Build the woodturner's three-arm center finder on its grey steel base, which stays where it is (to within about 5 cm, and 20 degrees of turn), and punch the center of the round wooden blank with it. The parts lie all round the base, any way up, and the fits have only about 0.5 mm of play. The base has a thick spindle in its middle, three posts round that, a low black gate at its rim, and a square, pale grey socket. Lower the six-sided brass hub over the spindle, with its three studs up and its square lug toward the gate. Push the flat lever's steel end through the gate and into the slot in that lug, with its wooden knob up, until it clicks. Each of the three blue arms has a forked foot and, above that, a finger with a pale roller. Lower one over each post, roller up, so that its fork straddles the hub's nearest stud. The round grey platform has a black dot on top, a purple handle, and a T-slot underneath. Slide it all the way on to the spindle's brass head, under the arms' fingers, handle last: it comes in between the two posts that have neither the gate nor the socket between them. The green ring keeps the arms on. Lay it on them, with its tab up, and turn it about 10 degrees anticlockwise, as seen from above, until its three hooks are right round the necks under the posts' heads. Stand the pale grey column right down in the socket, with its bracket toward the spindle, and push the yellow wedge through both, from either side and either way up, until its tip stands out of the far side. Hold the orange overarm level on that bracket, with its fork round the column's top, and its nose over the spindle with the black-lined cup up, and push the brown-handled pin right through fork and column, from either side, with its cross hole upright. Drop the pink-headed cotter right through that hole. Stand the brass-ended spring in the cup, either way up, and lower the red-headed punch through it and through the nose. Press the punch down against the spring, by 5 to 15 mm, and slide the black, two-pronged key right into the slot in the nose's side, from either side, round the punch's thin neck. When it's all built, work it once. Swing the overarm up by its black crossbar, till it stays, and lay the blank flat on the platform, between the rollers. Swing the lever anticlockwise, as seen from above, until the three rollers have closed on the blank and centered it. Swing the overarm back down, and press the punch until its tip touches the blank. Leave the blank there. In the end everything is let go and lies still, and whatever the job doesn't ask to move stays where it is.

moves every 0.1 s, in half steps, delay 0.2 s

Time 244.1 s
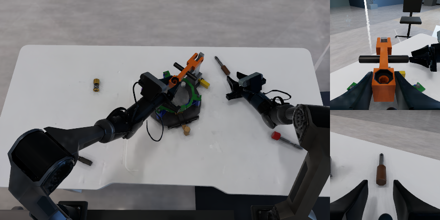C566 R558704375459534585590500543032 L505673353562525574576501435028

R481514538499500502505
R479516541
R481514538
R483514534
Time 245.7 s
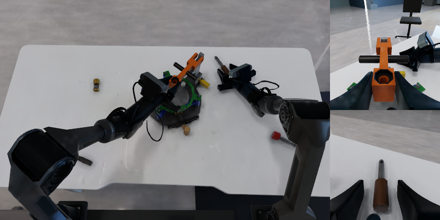C566 R553709386459534585590500543029 L505673353562525574576501435028

R500498500502500501483
R500498500502500501483
R500498500502500501484
hold
hold
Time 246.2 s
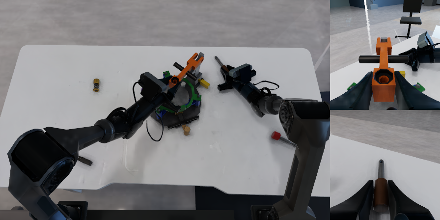C566 R553709387459534585590501543018 L505673353562525574576501435028

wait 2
R500476500
R500454500
R498422487503494499490
R498396474505486498490
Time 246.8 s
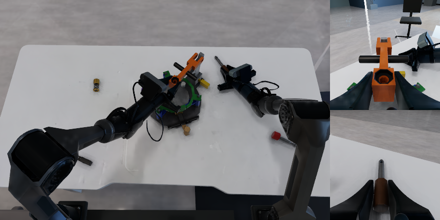C566 R553708387460533585591502542018 L505673353562525574576501435028

R491388438509472500490
R492388407511462501490
R486406385508458502490
R478418375508456502490
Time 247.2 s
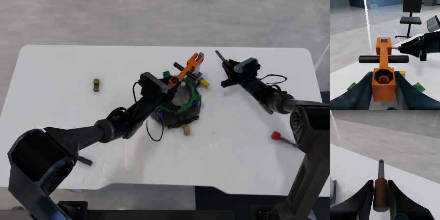C566 R551691379449530581585500553018 L505673353562525574576501435028

R471444379503458502490
R471462388501460503490
R466492438499474502490
R463514484500486500490
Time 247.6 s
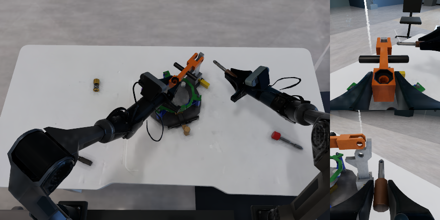C566 R547680360430526567569500572018 L505673353562525574576501435028

R465514513
R468510521
R480502519
R495502513
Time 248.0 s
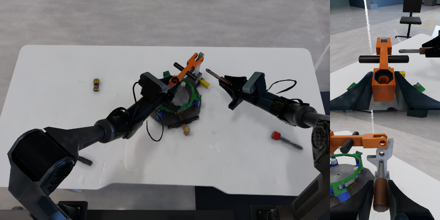C566 R541682358426525562564502577018 L505673353562525574576501435028

R502504508
R503504506
R503504506
R503502506
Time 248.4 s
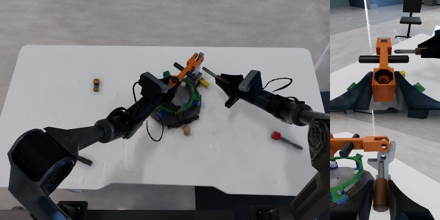C566 R540682359426525562564502577018 L505673353562525574576501435028

R503502504
hold
hold
hold
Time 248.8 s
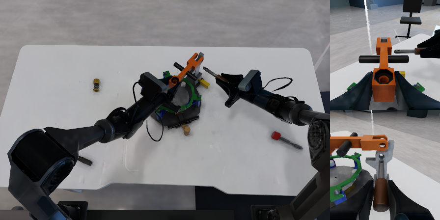C566 R541682359427526563565501576018 L505673353562525574576501435028

hold
L498500499
L497500496497500498490
L497506496
L498512499
L498516499
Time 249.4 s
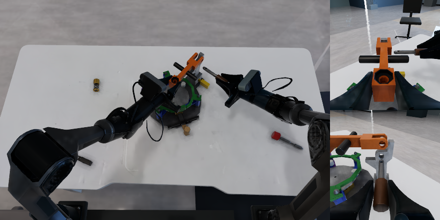C566 R541682360427526563565501576018 L505673352563525574576499436028

L497518501
L497522501
L497526501
L497528501
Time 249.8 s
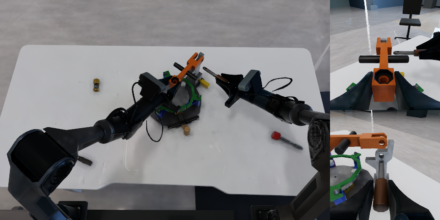C566 R541682360427526563565501576018 L505673352563524574576499435028

L497530501
L497526501
L496528503
L496530503
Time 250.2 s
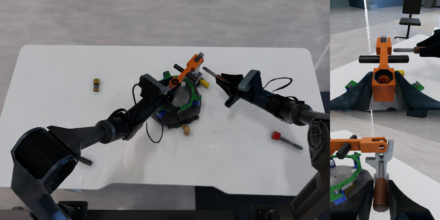C566 R541682360427526563565501576018 L505675352563524574576499435028

L496528503
L496526500
L497522501
L496522503
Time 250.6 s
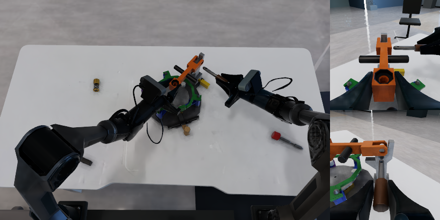C566 R541682360427526563565501576018 L505677352563524574576499435028

L496522503
L496520503
L495518502
L495516502
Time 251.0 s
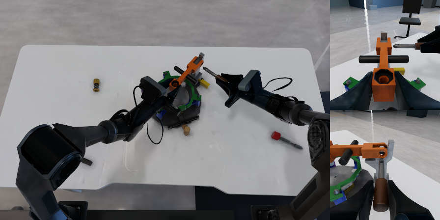C566 R541682360427526563565501576018 L505678352563524574576499435028

L495516502
L497514501
L497508501
hold
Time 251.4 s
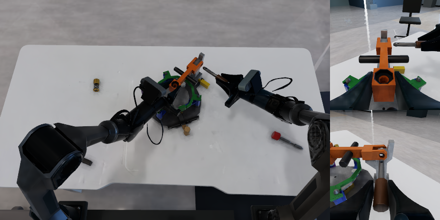C566 R541682360427526563565501576018 L505680352563525574576499435028

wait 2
L501502498
hold
L501504498
L501506498501500503490
hold
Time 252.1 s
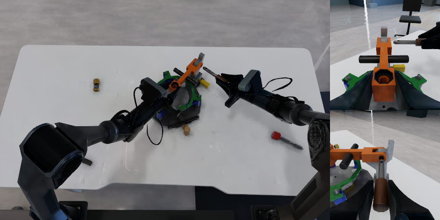C566 R541682360427526563565501576018 L505680352563526573576499435028

hold
hold
hold
R499502502
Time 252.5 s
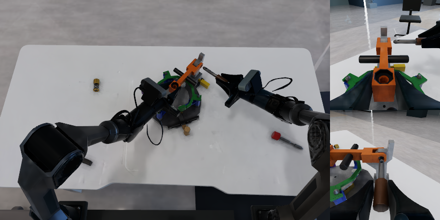C566 R541682360427526563565501576018 L505681352563526573576500435028

R496502503
R493502505
R490502506
R491504509
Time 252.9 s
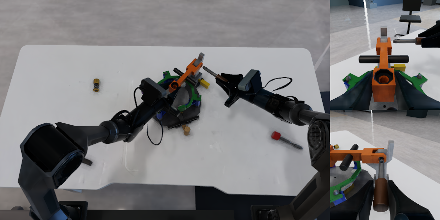C566 R540682360426526563565500576018 L505681352563526574576500435028

R491506509
R491508509
R492508507
R490508510
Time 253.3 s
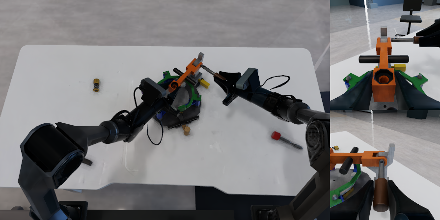C566 R539681361426525563565499576018 L505681352562526574577500436028

R485508515499500502490
R500500500
R500500500
hold
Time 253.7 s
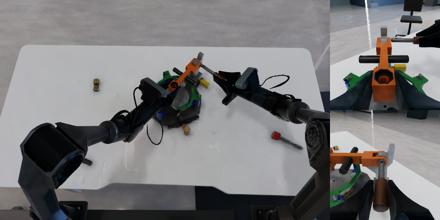C566 R538681361426525563565499576018 L504681352562526574577499436028

hold
R505502496498500499490
R509504491
R509504491
R510504487
R510506485497498498490
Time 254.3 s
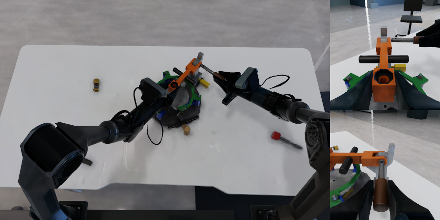C566 R539681361426525563565499576018 L505681352562526574577500436028

R507504488
R499504493
R497502496
R495502497
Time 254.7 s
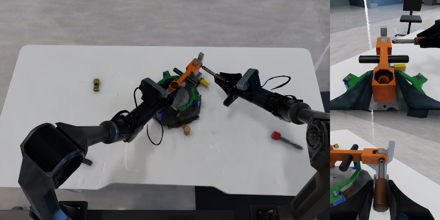C566 R540682360426527562564499577018 L505681352562526574576500435028

R497502498
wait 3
R497504501496500503490
R497504501
R495504504
R493504505
R492504507
R492506510
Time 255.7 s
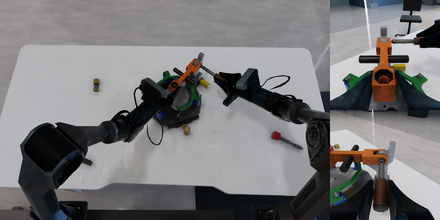C566 R539682361426526562564500577018 L505681352562526574576500435028

R489506512
R486504513
R488502509
R488502509
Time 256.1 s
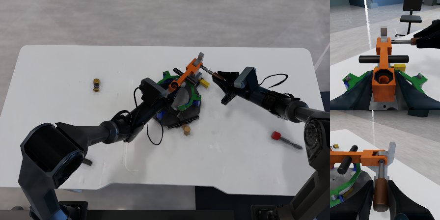C566 R537682362426527562564500577018 L505681352562526574576500435028

R488502509
R488502509
R488502509
R487502511
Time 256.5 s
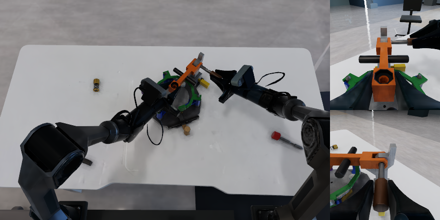C566 R536682364426527562564500577018 L505681352562526574576500435028

R488502509
R488502509
R487502511
R489502508
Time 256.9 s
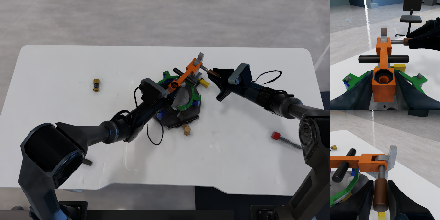C566 R534682365426527562564500577018 L505681352562526574576500435028

R488500509
R487500511
R488502509
R488502509
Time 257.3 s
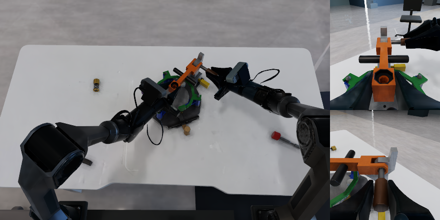C566 R532682366426527562564500577018 L505681352562526574576500436028

R485502510
R488502509
R488502509
R487500511
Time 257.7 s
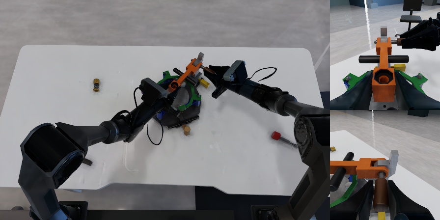C566 R531682368426527562564500577018 L505681352562526574576500436028

R488502509
R489502508
R492502507
R492500507
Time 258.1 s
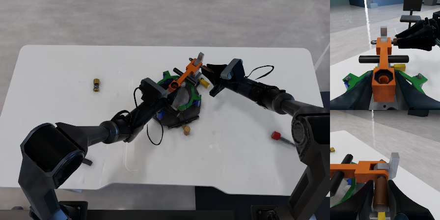C566 R529682369426527562564500577018 L505681352562526574576500436028

R492500507
R492502507
R492502507
R494502503
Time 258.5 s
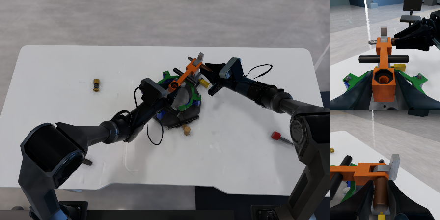C566 R528682370426528562564500577018 L505681352562526574576500436028

R495500504
R496502503
R496502503
R496502503
R496500503
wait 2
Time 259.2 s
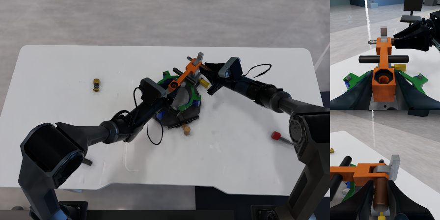C566 R528682370426527562564500577018 L504681352562526574577499436028

R498502499499500502516 L500498500500500500516
R499502497497500501516 L499498502501498498516
R499502497498500499512 L499496502501498498513
R505504496 L494492506
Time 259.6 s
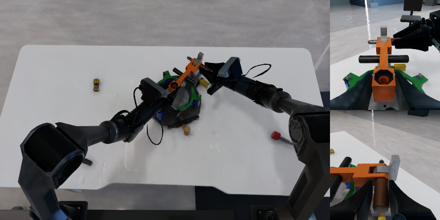C566 R527682371426527562564501576032 L505681351563527573576500435042

R515502490 L484488500
R526500482 L477484492
R545492463 L460472473503496495500
R564482446 L449456460506496494500
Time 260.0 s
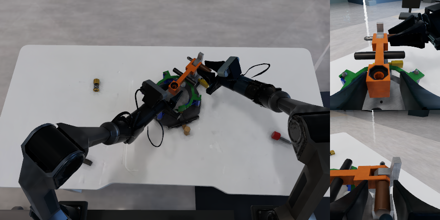C566 R527682370426527562564502576032 L504683349563529572576500435043

R569458433497500496500 L439460466508500514500
R564440426496502495500 L436468480511502534500
R550434427494506494500 L433484502511508559500
R541438431493508492500 L427496517509510574500
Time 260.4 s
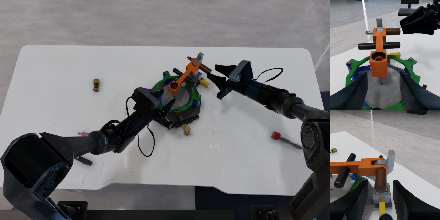C566 R537676362427529562566502575032 L497680341562534571573507433043

R535454442492512489500 L420504520505514581500
R534468450492512489500 L416504520503518582500
R530480459493512492500 L405508511497520580500
R528488465495510493500 L396514502492520580500
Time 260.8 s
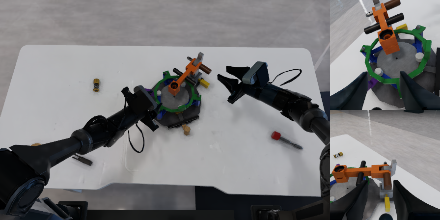C566 R541664353431531565569502573032 L486683341548559565555538425043

R523498476495508493500 L386522487484522578500
R518506485497506494500 L382526478477522574500
R515510490497504494500 L378526464469524572500
R514512492498502495500 L378524455463522566500
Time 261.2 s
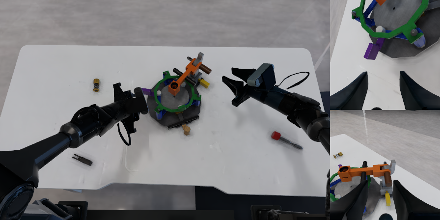C566 R543661350433533567571502570032 L468689338523582552519548415043

R512510491 L380516449459522562500
R512510491 L384510445457522556500
R509508491 L397502447459520546500
R507506495 L407500449460516539500
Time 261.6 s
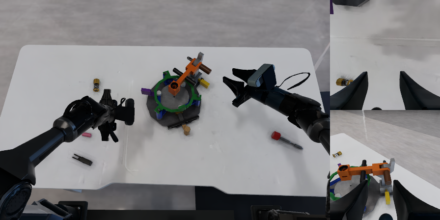C566 R543662350434534567572502570032 L449694328495596528490527404043

R505504498 L425504458467512530500
R503502499 L438510468473508524500
L458522486484502512500
L472530496493500505500
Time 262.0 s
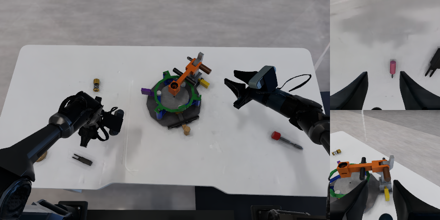C566 R544663349435535567572501569032 L436695320477597510476505403043

L486524501
L493514505
L498506508505496496500
L498504508503494495500
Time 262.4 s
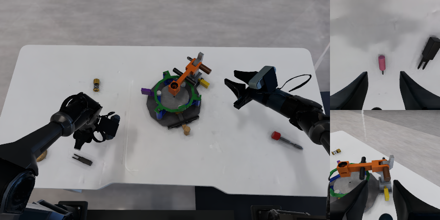C566 R544663349435535567572501569032 L433698318474596506475499403043

L499504506502494497500
L497502505502494497500
L500502504
L500502504
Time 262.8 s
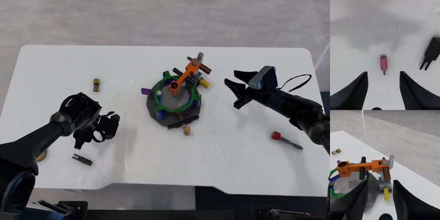C566 R544663349435535567572501569032 L433698319474596506475500403043

hold
hold
hold
hold
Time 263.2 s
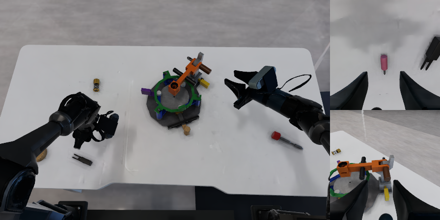C566 R544663349435535567572501569032 L432698319475596506476500403043

L499514502
L494530503
L489544503
L487550502
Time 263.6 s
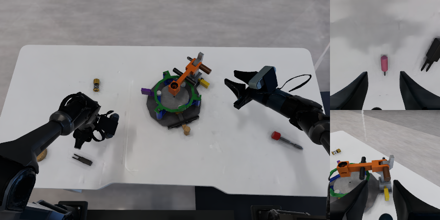C566 R544663349435535567572501569032 L433700320475597506477501403043

L487546502
L486540504
L489530503
L490524501
